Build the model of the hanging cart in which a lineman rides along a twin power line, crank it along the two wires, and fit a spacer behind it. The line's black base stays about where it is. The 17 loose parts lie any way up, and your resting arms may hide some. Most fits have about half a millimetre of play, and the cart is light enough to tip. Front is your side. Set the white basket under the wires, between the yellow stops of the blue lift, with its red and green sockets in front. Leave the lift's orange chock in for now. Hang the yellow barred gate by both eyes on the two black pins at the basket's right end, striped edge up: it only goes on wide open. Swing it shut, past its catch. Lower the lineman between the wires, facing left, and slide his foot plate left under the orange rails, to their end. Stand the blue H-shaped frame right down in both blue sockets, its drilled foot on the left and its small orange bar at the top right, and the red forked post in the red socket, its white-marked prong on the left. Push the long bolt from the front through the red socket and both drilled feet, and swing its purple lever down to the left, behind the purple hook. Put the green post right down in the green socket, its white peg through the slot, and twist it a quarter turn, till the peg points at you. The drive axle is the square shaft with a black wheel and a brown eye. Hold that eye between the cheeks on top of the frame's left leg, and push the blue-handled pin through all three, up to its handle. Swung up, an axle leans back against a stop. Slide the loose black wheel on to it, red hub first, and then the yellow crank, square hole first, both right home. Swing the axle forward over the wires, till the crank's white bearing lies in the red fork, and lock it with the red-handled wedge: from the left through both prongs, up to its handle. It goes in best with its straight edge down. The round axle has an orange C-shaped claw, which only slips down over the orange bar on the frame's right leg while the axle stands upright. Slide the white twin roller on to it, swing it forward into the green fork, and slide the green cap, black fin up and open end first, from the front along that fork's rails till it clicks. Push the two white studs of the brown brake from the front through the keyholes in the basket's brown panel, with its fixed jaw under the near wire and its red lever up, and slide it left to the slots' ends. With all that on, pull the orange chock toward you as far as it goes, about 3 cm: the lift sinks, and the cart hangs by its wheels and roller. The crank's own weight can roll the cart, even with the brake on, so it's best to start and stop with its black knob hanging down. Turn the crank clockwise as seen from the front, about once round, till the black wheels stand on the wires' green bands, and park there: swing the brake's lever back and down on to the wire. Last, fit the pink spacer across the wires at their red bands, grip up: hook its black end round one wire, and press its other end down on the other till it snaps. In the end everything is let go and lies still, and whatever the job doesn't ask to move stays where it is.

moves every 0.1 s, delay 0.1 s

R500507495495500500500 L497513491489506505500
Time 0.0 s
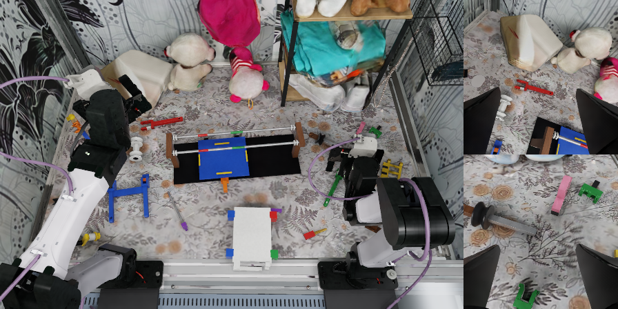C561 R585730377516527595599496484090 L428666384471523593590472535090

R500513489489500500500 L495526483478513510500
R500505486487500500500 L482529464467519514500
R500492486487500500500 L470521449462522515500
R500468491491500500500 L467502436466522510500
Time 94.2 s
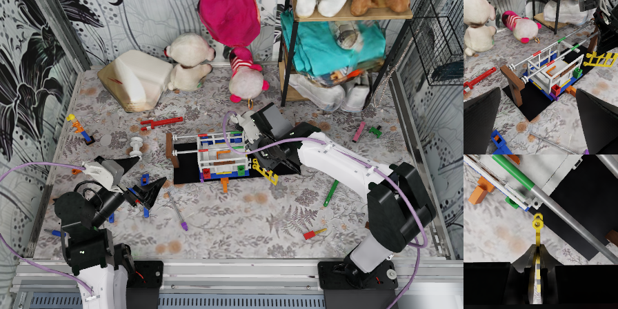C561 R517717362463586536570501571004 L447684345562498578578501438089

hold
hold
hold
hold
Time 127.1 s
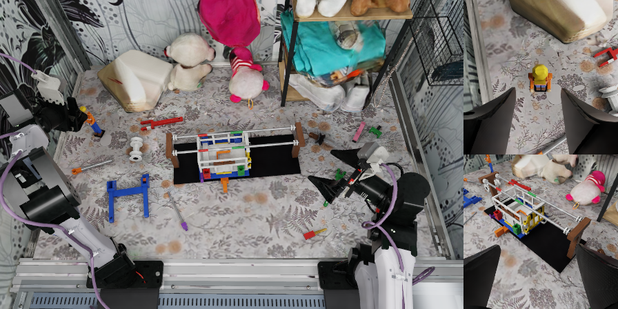C561 R551685345426500567567500574089 L380706403522549585597502474053

L504523518497500498500
L503516515
L500510512
L499506511
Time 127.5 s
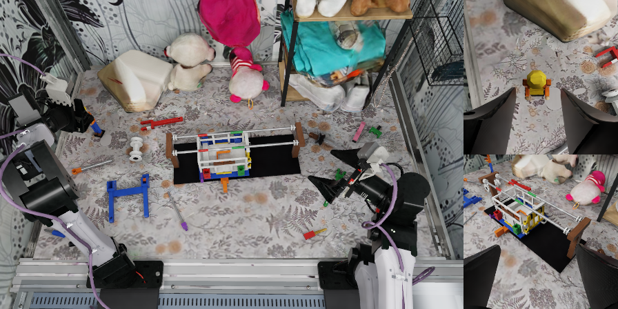C561 R551685345426500567567500574089 L381712405524550583596499473053

L499504511
L499504510
L499505510
L499505510
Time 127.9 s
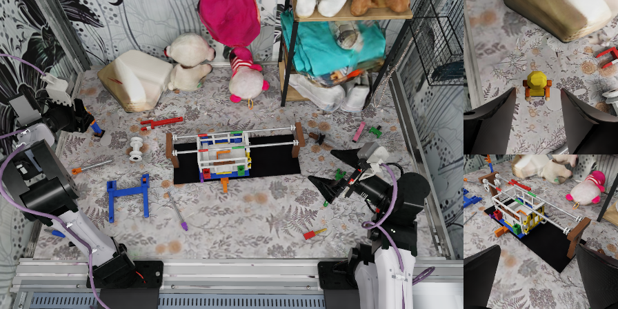C561 R551685345426500567567500574089 L381713406524550583596499473053

L499504509500499500460
L498501506500499500460
L498498503501499501460
L498497502501499501467
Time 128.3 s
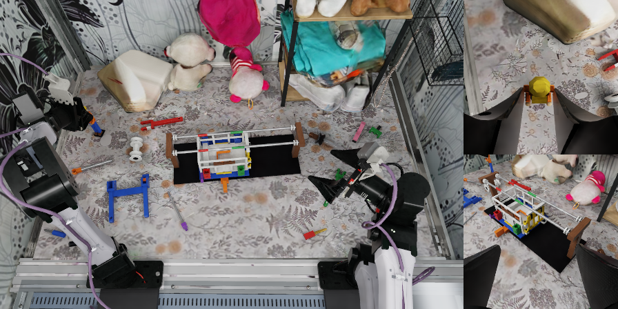C561 R551685345426500567567500574089 L381714407523551583596499474034

L499497501501500501467
L500497501501500500467
L500498501
L500498501
L500498501
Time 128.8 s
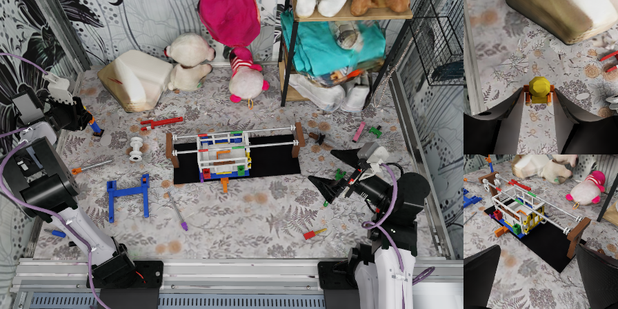C561 R551685345426500567567500574089 L381714408522551583597499475034

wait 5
L505495495497501498490
L509492491494501496490
L525477487493506496490
L541464483493511496490
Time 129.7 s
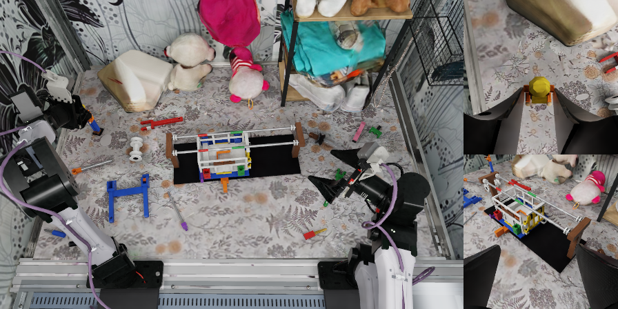C561 R551685345426500567567500574089 L381713408523552583597498475034

L560453478495516497490
L571442475498520498490
L576439471500522499490
L576443469500522499490
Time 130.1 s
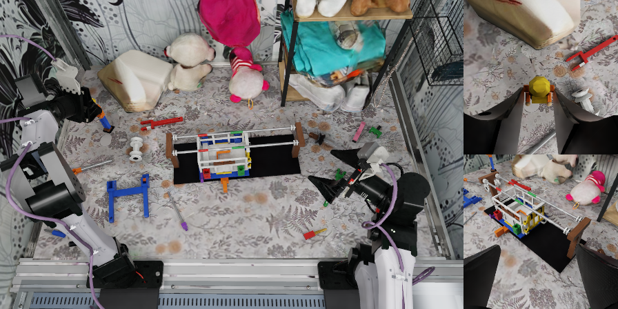C561 R551685345426500567567500574089 L396701406534555577593494463034

L575452467499522499490
L574458465497521499490
L575461466498522499490
L574462466498522500490
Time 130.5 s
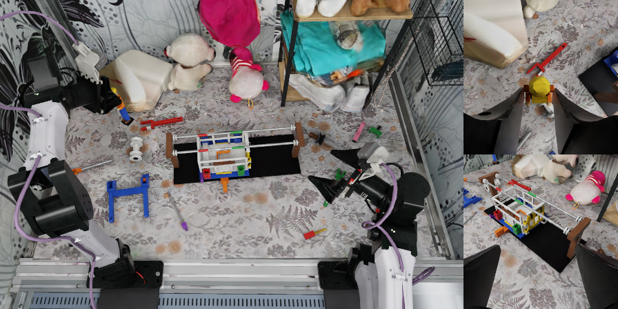C561 R551685345426500567567500574089 L418686401549553569583496444034

L575464467500522500490
L576466468501522500490
L577472468501523499490
L577476469501524499490
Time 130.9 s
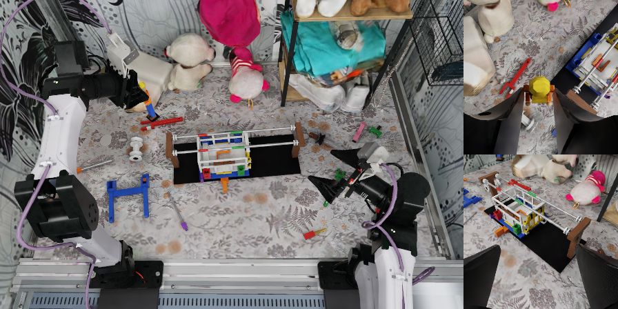C561 R551685345426500567567500574089 L442675396563553557568498427034

L577483470500524499490
L577488471500525499490
L577499472499526499490
L576510475497527500490
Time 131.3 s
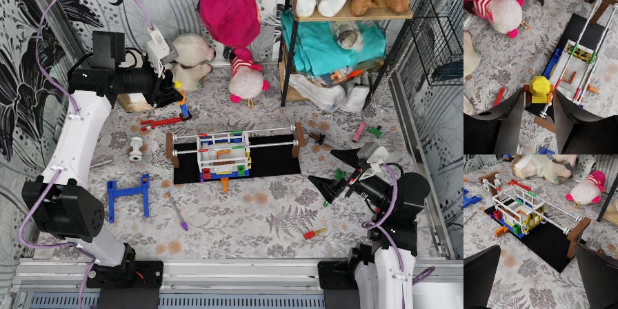C561 R551685345426500567567500574089 L468668389576550542547501412034

L570521477495526500490
L565525478495525501490
L550522479496521501490
L538516481498518500490
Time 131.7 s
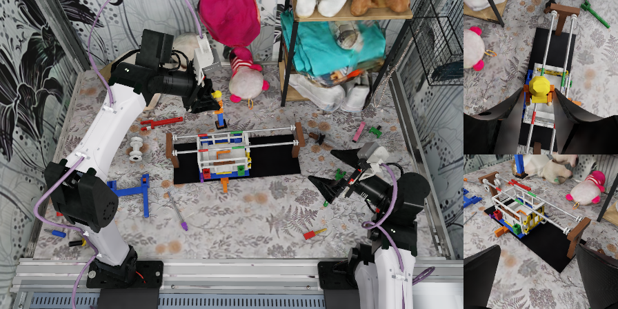C561 R551685345426500567567500574089 L491672383584551519523499403034

L522509485498512500490
L513506488498509500490
L504504491498505500490
L501505492498504500490
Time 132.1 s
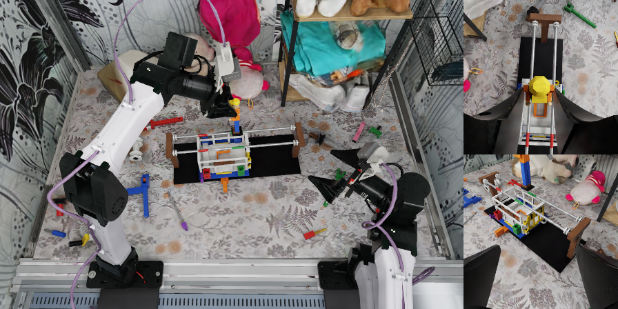C561 R551685345426500567567500574089 L500675380586551510511500401034

L499505492497503500490
L499506493497503500490
L499505493497503500490
L499506493497503500490
L498506493497502501490
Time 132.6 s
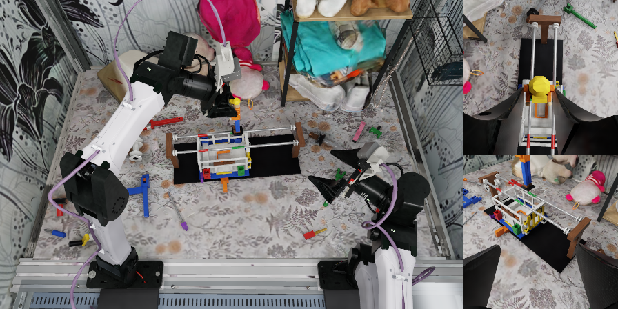C561 R551685345426500567567500574089 L501675380586550509510500401034

L498506494497502501490
L499506496
L499505497
L500504499
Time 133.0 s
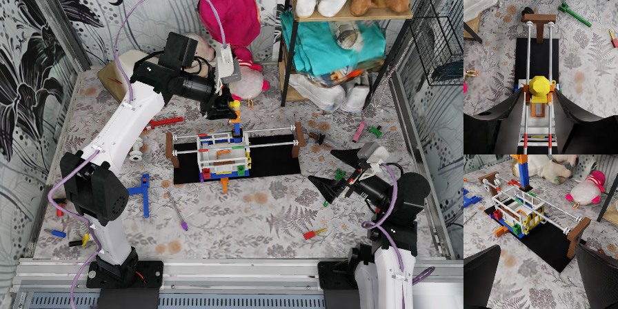C561 R551685345426500567567500574089 L500675379586551506508498400034

L500503500
L500502501
L500502501
hold
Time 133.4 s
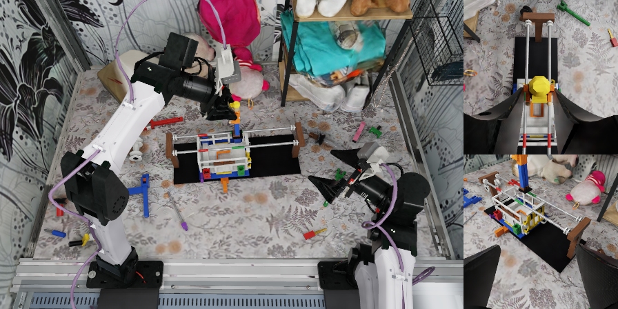C561 R551685345426500567567500574089 L500676378586551505508497400034

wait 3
L501502503502500499490
L502506505504500498490
L503515507505500498490
L504519508506500497490
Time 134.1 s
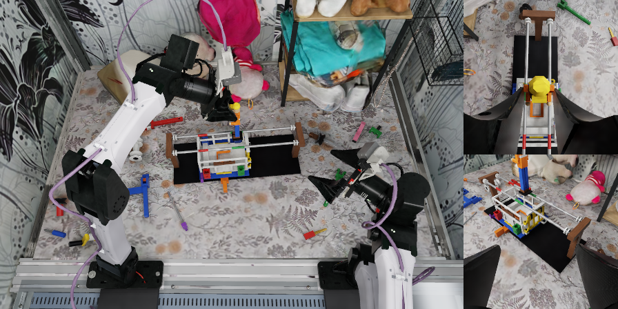C561 R551685345426500567567500574089 L500679379586551505508496400034

L503518508507500497490
L503516507508499497490
L503514506508499497490
L503513506508499497490
